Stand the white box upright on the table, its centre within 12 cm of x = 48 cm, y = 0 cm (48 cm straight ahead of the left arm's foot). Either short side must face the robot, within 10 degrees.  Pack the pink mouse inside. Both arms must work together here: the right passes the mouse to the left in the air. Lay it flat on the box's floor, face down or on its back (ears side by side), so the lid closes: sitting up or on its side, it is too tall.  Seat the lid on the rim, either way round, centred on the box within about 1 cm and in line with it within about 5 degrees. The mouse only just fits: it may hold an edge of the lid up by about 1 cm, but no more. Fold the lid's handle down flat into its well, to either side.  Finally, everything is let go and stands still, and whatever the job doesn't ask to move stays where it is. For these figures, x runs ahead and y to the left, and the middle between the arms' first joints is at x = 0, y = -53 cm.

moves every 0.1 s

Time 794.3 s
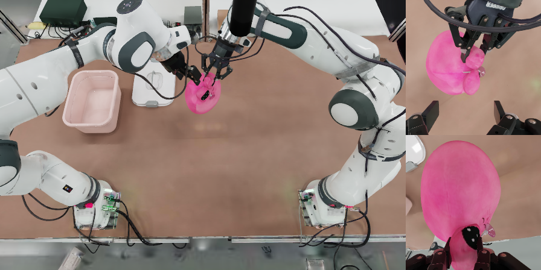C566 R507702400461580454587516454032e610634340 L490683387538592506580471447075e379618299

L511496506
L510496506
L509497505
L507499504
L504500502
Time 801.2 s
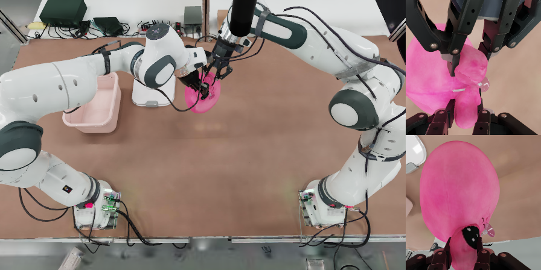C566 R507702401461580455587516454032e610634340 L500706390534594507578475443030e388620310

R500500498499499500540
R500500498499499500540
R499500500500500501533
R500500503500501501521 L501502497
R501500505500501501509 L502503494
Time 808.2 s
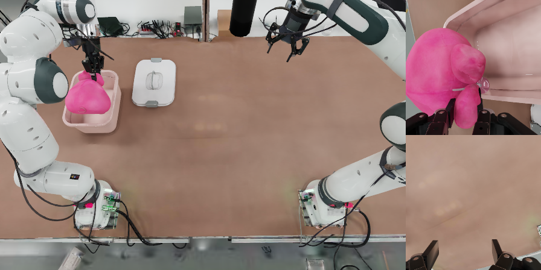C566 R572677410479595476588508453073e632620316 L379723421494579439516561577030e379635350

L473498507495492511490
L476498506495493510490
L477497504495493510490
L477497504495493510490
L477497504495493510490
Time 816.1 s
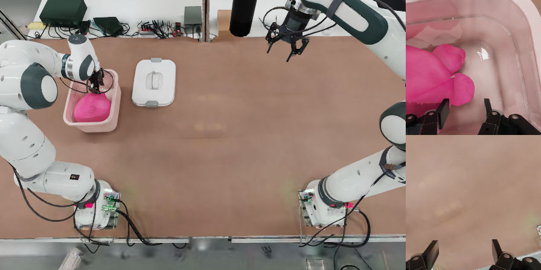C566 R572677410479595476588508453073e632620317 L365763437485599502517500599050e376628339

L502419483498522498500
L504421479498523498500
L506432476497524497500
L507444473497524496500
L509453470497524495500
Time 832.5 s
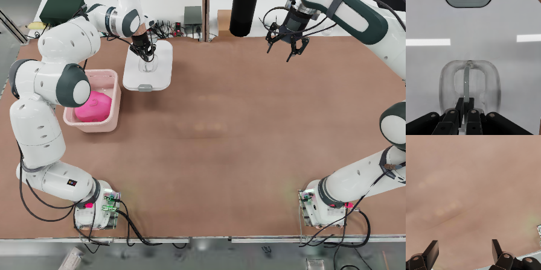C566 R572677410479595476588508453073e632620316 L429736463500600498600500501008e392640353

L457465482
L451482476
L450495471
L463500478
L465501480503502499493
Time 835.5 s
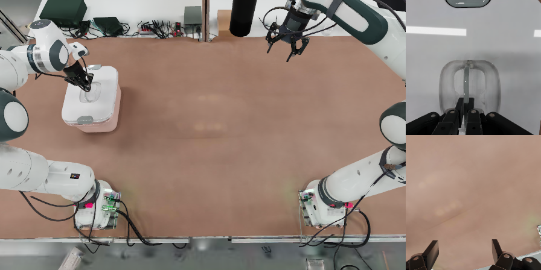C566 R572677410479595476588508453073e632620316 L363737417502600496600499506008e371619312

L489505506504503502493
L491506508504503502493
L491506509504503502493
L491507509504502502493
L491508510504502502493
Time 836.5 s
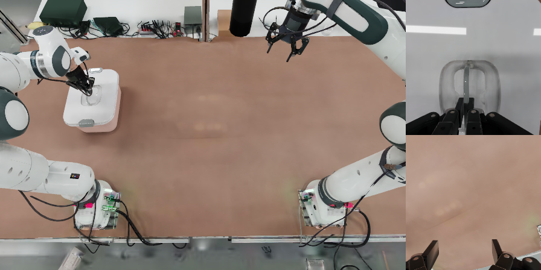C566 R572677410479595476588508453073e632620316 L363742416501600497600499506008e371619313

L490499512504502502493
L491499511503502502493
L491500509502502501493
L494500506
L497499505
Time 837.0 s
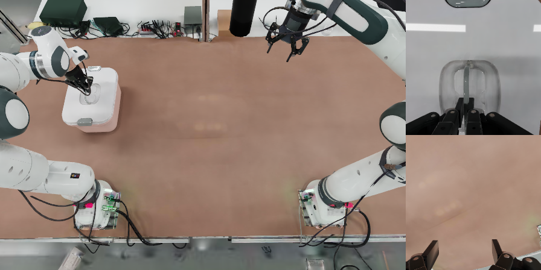C566 R572677410479595476588508453073e632620316 L360742418501600499600499504008e371619314

L499499504
L501498503
L501498503
L501499501
hold
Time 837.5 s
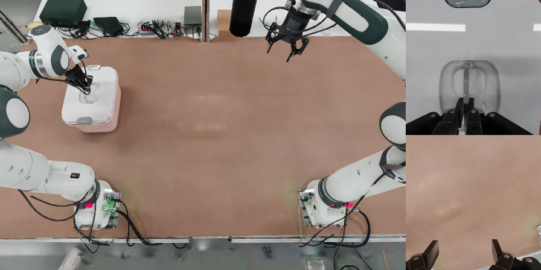C566 R572677410479595476588508453073e632620316 L360742419500600500600500504008e371620314

hold
L502500499
L502500499
L501499499
hold
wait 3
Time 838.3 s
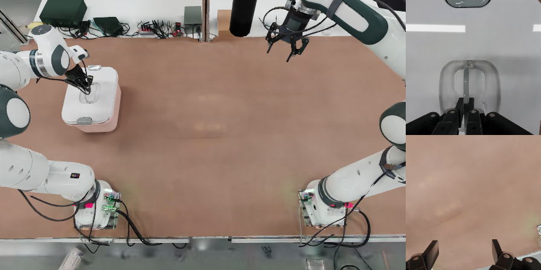C566 R572677410479595476588508453073e632620316 L360742419500600499600500503008e371620315

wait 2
L499501497
L497503495
L497505495
L497507495
L498507495
L498506495
L498505496501501500514
L498504496501501500510
L498504496501501500510
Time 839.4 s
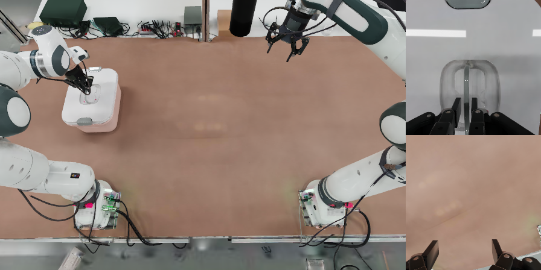C566 R572677410479595476588508453073e632620316 L360743419500600498600500503017e371620315

L498504496
L499504496
L499503497
L499502497
L500500498
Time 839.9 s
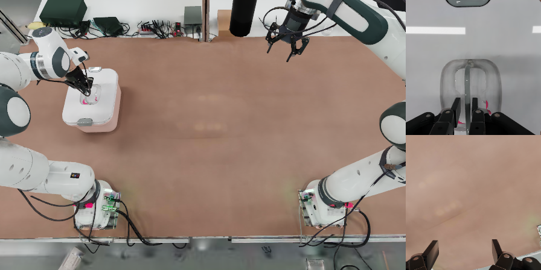C566 R572677410479595476588508453073e632620316 L360744418500600499600500503017e371620315

hold
L500498499
L500498499
L496500499
L492504499
L488507499
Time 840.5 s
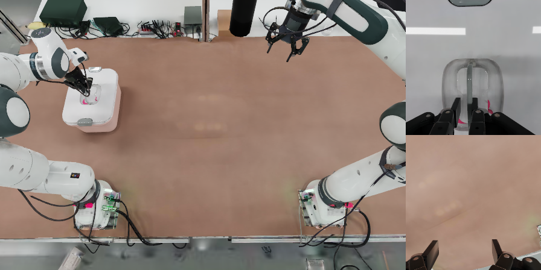C566 R572677410479595476588508453073e632620316 L359744418500600500600500503017e371620315

L486509499
L485510500
L485511501
L490510502
L494509503
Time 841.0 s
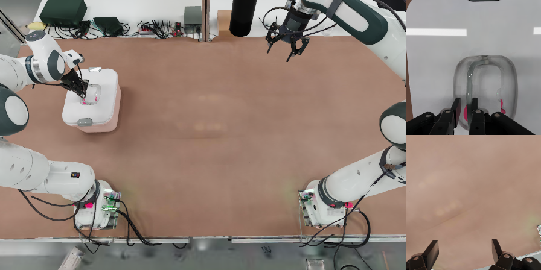C566 R572677410479595476588508453073e632620316 L354745416500600500600500503017e370620315

L498499504
L501491505
L502482505
L503474505
L503477503499499500482
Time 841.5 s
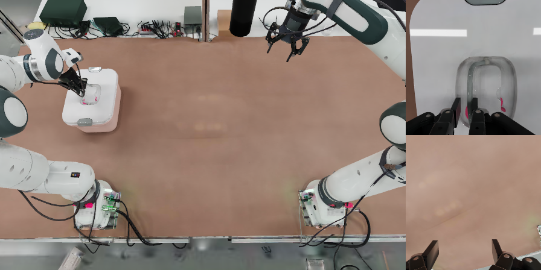C566 R572677410479595476588508453073e632620316 L353742417500600501600500502017e370619313

L504483503499499500482
L504491502498499500483
L503497502
L503499502
L503499503
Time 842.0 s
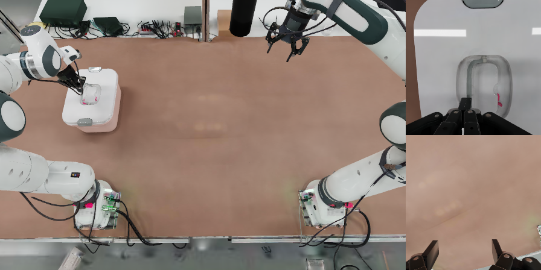C566 R572677410479595476588508453073e632620316 L354739417501600501600499502000e370619311

L502499504
L500501504
L499502504
L499504503
L499503502
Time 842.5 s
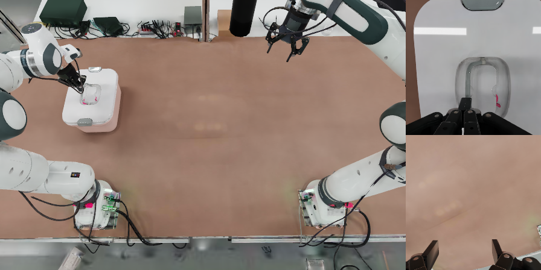C566 R572677410479595476588508453073e632620316 L354739418501600499600499503000e370619312

L499508501
L499512500
L497515500
L494517501
L493518501
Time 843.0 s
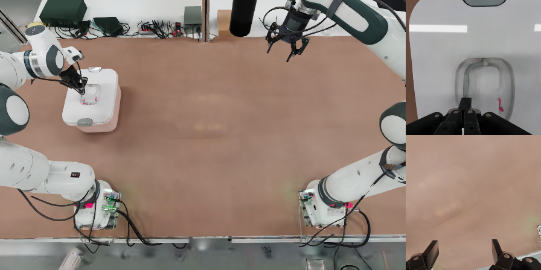C566 R572677410479595476588508453073e632620316 L354743418500600498600500503000e370620316

L493518500
L494518499
L496517498
L497517497503501499500
L498517497503501499500
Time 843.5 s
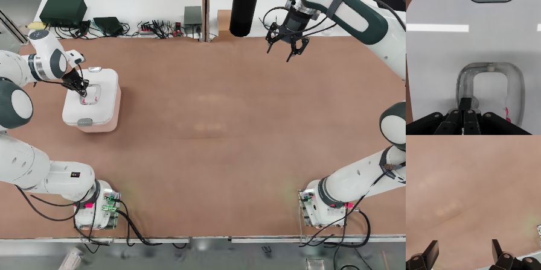C566 R572677410479595476588508453073e632620316 L352749419499600497600501504000e371621320

L499512496503501499500
L499508496503501498500
L499503496503501498500
L499503495503501498500
L499484495503501498500
L499465495503501498500
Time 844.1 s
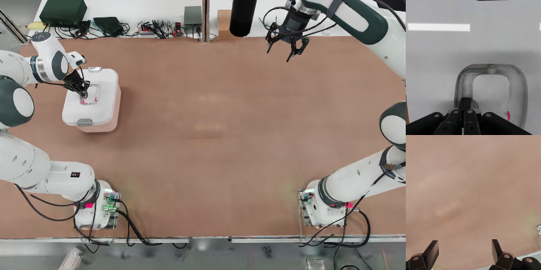C566 R572677410479595476588508453073e632620316 L352750419499600498600502504000e371621320

L503442493502501498514
L507422490502501498510
L514412485502501499530
L520411481502501500519
L525415478501501500540
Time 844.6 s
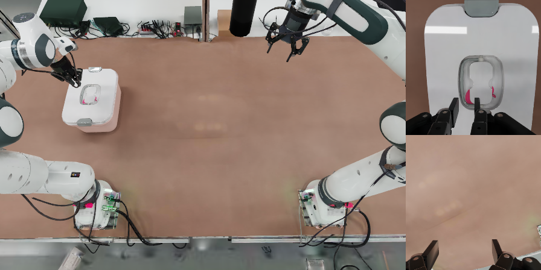C566 R572677410479595476588508453073e632620316 L355725416501600499600500503027e370619306

L527419477501500500528
L520444483501500500520
L512467489501500501512
L505487494
L503498496
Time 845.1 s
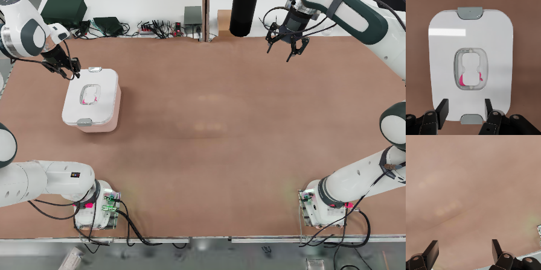C566 R572677410479595476588508453073e632620316 L361708412501600500600499503051e371619295

L502500496
L502500497
L503500497
L502499498
L501499498
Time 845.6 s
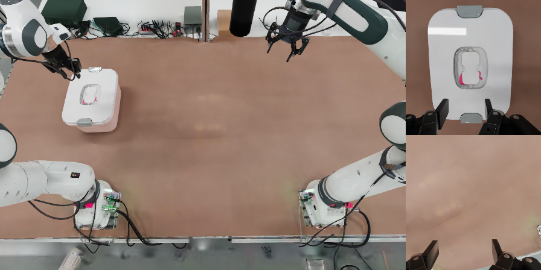C566 R572677410479595476588508453073e632620316 L361708412500600500600500503051e370619295

hold
hold
hold
hold
hold
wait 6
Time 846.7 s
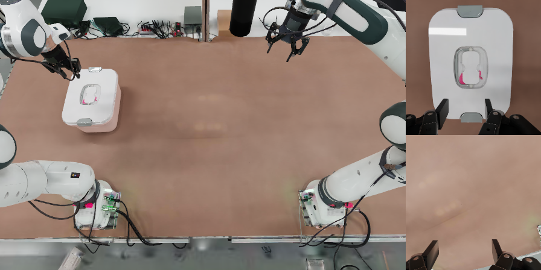C566 R572677410479595476588508453073e632620316 L361708412500600500600500503051e370619294

hold
hold
hold
hold
hold
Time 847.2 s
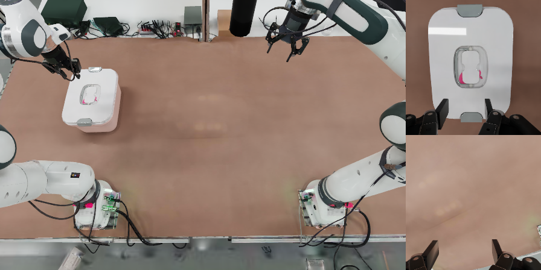C566 R572677410479595476588508453073e632620316 L361708411500600500600500503051e370619294

hold
hold
hold
hold
hold
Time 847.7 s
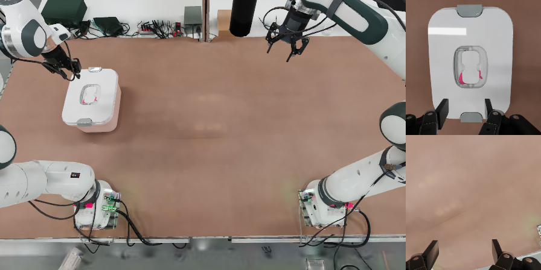C566 R572677410479595476588508453073e632620316 L361708411500600500600500503051e370619294

done
